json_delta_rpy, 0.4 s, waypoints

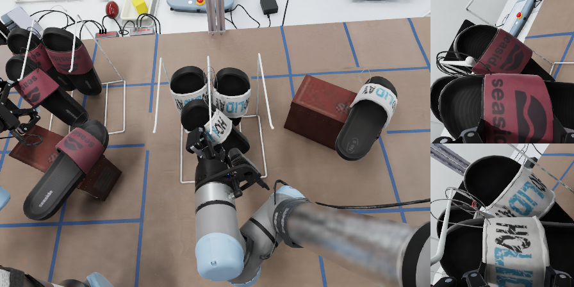R 473 23 209, 93 7 -35, -26 -54 -80, 60. L 624 498 216, 87 -24 -43, -49 -43 -76, 66. Camera 175 -19 797, 42 4 -91, -3 -100 -6

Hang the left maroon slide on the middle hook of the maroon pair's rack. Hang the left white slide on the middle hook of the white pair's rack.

{"right": {"position": {"x": 1.1, "y": 0.0, "z": -4.5}, "rotation": {"roll": 0.0, "pitch": 0.4, "yaw": 0.0}, "grip": 0.45}, "left": {"position": {"x": 0.1, "y": -2.0, "z": -4.2}, "rotation": {"roll": -0.9, "pitch": 0.5, "yaw": 0.0}, "grip": 0.45}}
